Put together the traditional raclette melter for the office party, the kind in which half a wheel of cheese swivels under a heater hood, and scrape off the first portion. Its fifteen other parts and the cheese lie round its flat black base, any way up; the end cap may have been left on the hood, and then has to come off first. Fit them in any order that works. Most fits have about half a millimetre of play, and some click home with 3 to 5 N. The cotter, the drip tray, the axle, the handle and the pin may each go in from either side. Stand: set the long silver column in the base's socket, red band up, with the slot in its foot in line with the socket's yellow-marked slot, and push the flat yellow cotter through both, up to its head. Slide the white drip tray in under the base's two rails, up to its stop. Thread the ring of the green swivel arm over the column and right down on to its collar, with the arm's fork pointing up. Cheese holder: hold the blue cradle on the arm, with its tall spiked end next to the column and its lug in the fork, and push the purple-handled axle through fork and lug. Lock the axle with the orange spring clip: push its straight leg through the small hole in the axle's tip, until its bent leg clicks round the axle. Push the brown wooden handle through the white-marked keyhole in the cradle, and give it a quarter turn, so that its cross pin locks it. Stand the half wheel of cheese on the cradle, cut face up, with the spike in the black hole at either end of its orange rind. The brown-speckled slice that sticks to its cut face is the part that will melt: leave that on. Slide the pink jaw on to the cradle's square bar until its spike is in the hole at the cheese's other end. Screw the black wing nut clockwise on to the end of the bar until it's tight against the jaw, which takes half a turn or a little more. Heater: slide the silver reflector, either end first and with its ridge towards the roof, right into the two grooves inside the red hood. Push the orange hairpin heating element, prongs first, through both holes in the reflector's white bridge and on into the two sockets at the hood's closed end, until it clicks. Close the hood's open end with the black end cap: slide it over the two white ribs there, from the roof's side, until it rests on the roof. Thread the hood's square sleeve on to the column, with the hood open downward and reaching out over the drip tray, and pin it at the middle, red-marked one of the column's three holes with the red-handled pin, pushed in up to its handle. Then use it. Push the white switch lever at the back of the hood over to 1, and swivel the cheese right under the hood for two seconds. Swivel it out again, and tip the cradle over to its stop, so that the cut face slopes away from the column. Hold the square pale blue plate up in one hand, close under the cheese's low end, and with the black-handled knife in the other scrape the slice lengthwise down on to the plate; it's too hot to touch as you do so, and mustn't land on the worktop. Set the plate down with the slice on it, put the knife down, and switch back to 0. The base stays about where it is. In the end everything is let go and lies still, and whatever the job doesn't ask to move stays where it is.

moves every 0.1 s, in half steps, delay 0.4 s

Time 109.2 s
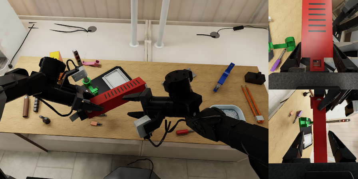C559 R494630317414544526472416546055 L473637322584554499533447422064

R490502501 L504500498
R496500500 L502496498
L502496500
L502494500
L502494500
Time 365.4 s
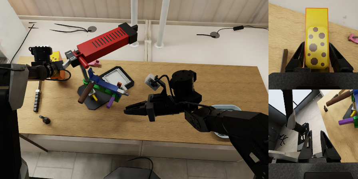C559 R494632314403523499514560578017 L405673394482571569597500525046

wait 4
R490498505508496503540 L500470500
R483494509519494507540 L500440500
R484498507514496505532 L502440504
R482500507512494505513 L505418512510508499490
R478498508519492507500 L507406508508514499490
R479498510521492507500 L502400506508512499490
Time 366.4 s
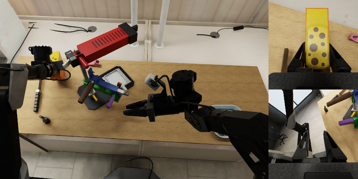C559 R493631315402521499511556582051 L405673391482574564597501526046

R478500508521492507500 L504396504510514499490
R476500508521492509500 L508398497508520499490
R476500506521492509500 L512400493508522499490
R484502503512496503500 L504424500510510501490
R484500503512496505500 L506426494510512501490
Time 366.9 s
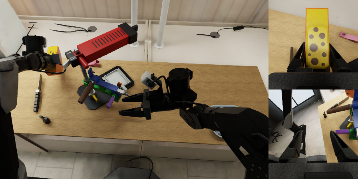C559 R490631317402517497505545589063 L407660391489575566599500517046

R478498504519494507500 L513422485506522500490
R476504504521492507500 L515410483508524499490
R478504502516492505500 L513400483514524501490
R480502501514494505500 L516404477512526501490
R480500501514496505500 L514416475510522499490
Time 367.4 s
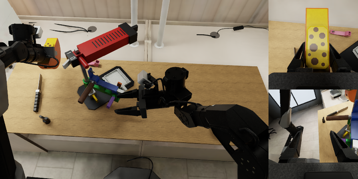C559 R486630319401512495499531595063 L410646388501575566600499500046

R480502499512496505500 L516416473512522499490
R480502499512496505500 L518416469512526501490
R484504499510496503500 L518422471512524501490
R478504498510496503500 L520422469514522501490
R472502498510496505500 L521424462514524501490
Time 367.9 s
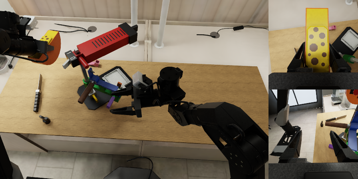C559 R482630320401508492494517598063 L416628381518573566597498476046

R472504498508496503500 L520430467514522499490
R484504499 L520428465516522501490
R492502499 L525432458516526501490
R496502498 L523438462514522499490
R496502498 L523438460516522501490
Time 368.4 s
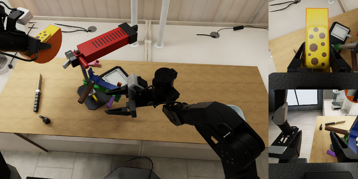C559 R477630320401505490490508599063 L421615372533570564589500455046

R496502498 L527438454516526501490
R496502498 L523444458514522501490
L527446458516522501490
L535448451516528501490
L531456456514524499490
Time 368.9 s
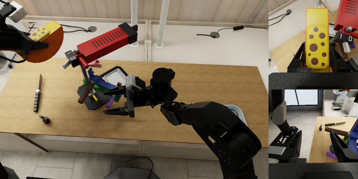C559 R477630320401505490490507599063 L428604361547565560577504436046

L533456456514524499490
L540460447516528501490
L533464458514522501490
L537472453512524501490
L544482447510530501490
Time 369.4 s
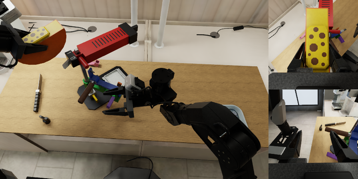C559 R476630320401505490490507599063 L434596351558560555562510422046

L537486455506524500490
L537498459504522502490
L547512457504526504490
L545514459500524504490
L542524465496520506490
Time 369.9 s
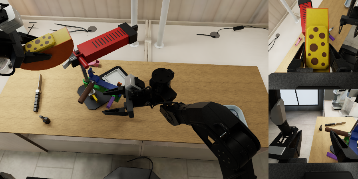C559 R476630320401505490490507599063 L443593340569558544543516411046

L538540469493518509490
L540552469491520509490
L536556473489516511490
L530558474487512513490
L528558474487512513490
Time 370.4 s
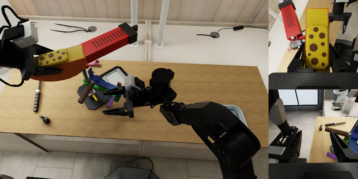C559 R476630320401505490490507599063 L452600332571564529526515405046

L519536485492508507490
L515538483492506507490
L515546479491506511490
L516546475489506511490
L515534481491506509490
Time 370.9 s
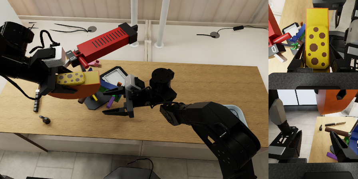C559 R476630320401505490490507599063 L458614326566573515516505401046

L509528487492504507490
L507524487494502504490
L507520485494502504490
R500492500 L507516485494502504490
R500486500504500504500 L509514485494504504490
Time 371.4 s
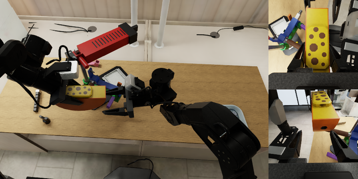C559 R476631320401506490490508599063 L461625322559581505511498401046

R500484500506500504500 L509518483494504504490
R500484500506500504500 L509522481492504503490
R500484500506500504500 L509524479490504505490
R500482500506500504500 L509524479488504505490
R500480500506500506500 L509520479488504503490
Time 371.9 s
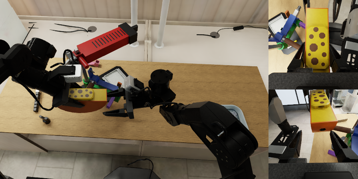C559 R476633320401507489490511599063 L461628322556583505512499401046

R500478502508500505500 L509518481490504503490
R498478502508500505500 L509516481490504503490
R498476502508500505500 L509516481490504503490
R498476500508500505500 L509516481490504501490
R498476500508500505500 L509516481490504501490
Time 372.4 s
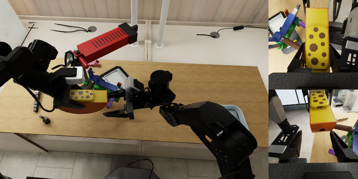C559 R476634320401508489490512599063 L461629321555583506512499401046

R500474502508500505500 L509514481490504501490
R500474502508500505500 L509514481490504501490
R498474500508500505500 L509514481490504501490
R510474501508500505506 L509514481490504501490
R518472503508502505506 L509514481490504501490
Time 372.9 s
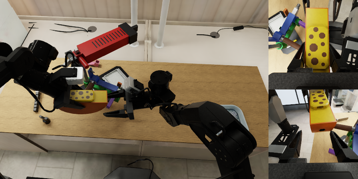C559 R476635320401508489490512599063 L461630321555583506512499401046

R516472505508502505500 L509514481490504501490
R516476505506500504500 L507512483490504503490
R516494501
R520518505492502495500 L501488510508498497490
R516528505490502495500 L499488508506498498490
R516528503490500495500 L496494502
R516524503492500495500
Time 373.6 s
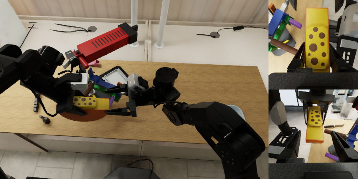C559 R479626320401503489489502599069 L462634317553585496509490401046

R514522503492500495500
R508522501492500495500
R504524502490500495500
R504524502490500495500
R504524502492500495500
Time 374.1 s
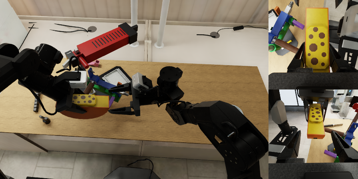C559 R481627320401503490490502599069 L462632318554584499510493401046

R504526502490500495500
R504518502492502497500
R502512502
R500510502
R500506502
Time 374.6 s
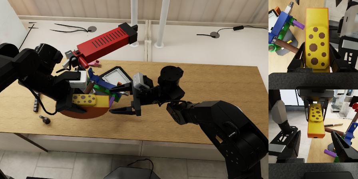C559 R482627320401504490490503599069 L462632319554584499510493401046

hold
hold
hold
R476500498502500502495
R454502495502498502495
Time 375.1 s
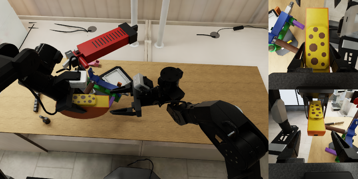C559 R482629320401505490490506599069 L462632319554584499510493401046

R461502491
R463498491
R464496495
R464500495504500502500
R473502492
R479502493
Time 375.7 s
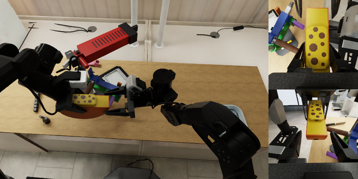C559 R476630320401504490490506599064 L462632319554584499510493401046

R480498495
R477498494
R479498493
R481500493
R481500493
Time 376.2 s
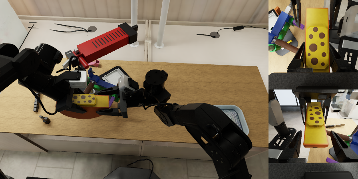C559 R471630320400504491491504600064 L462632319554584499510493401046

R481500493
R488500495
R494500496
R496498496
R496498496
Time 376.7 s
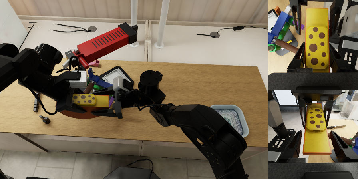C559 R467630320400504491491504600064 L462632319554584499510493401046

R496498496
R496498496
R498498498
hold
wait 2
R500500498500498500471
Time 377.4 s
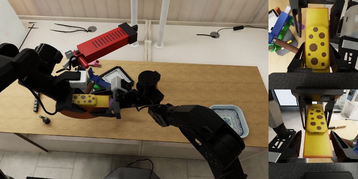C559 R466630319401504490490504599064 L462632319554584499510493401046

R500500498500498500471
R500500500500500500484
R500502500500500500490
R500502500500500500490
R500500500500500500490
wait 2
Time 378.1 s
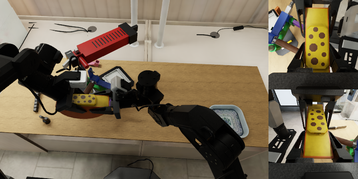C559 R466630319401504490490504599046 L462632319554584499510493401046

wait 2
L502500500500500500514
L502500500500500500512
L498502500500500502507
R500484498 L498504500
R500474498506500504490
R500480498
R500488500
hold
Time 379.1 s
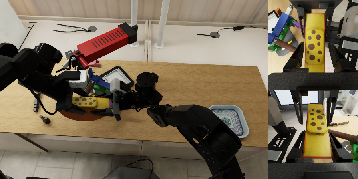C559 R466634319401506490490508599046 L462631319555584500510493401057

L482476501
L466452500502500498500
L458438507
L458434505
L476460506
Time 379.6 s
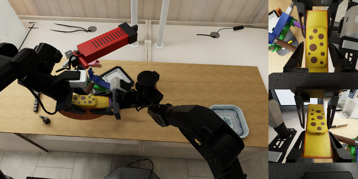C559 R466631319401505490490506599046 L461630318554584499509492401057

R527504512496502496490 L492488507
R552508524491502493490
R572506531487504491490
R578504533487506489490
R553502518491502493490
